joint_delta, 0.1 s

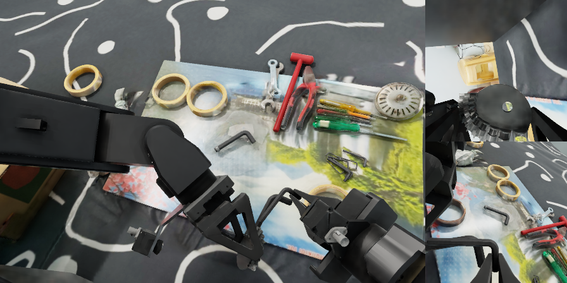R joints -12 33 43 -82 -3 24 -4, 393 -97 181, 50 75 -44, 86 -38 32, 5. L joints 51 -14 -112 56 -48 25 45, 318 -43 161, -42 -77 -48, 20 44 -88, 65. Camera 271 -80 554, 40 29 -87, 34 -93 -15

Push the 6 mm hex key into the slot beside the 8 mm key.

R500500500500500500500495 L500500503497502503503459
